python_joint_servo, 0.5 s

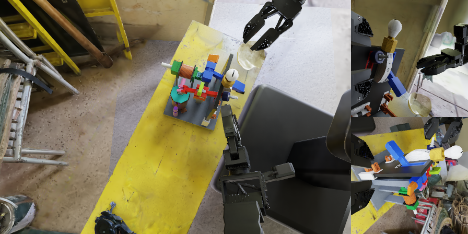R joints -41 -96 92 -128 -42 -17 15, 268 -175 198, 33 80 -50, 92 -38 0, 21. L joints 120 94 59 -139 -32 3 26, 248 68 241, 50 -85 -19, -40 -3 -91, 39. Camera 314 268 913, 9 -18 -98, -90 -44 0
right.servo_j([-0.718, -1.683, 1.598, -2.235, -0.736, -0.289, 0.255])
right.gripper.move(0.021)
left.servo_j([2.090, 1.642, 1.033, -2.429, -0.566, 0.049, 0.449])
left.gripper.move(0.039)

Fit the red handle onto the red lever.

right.gripper.move(0.022)
left.servo_j([2.059, 1.412, 1.069, -2.405, -0.624, -0.137, 0.323])
left.gripper.move(0.048)
